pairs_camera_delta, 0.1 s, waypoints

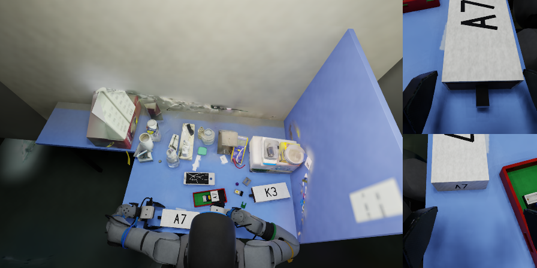R 42 365 895, -70 24 67, 17 -86 48, 81. L -182 379 921, 84 33 44, -9 87 -49, 81. Camera 1026, 2 -50 -87

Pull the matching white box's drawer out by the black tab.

R: position x=-17 y=+15 z=+2 rotation rx=-0.9 ry=-1.5 rz=-2.5 grip=+1 | L: position x=-4 y=-1 z=-2 rotation rx=-0.2 ry=-2.3 rz=+1.4 grip=+1
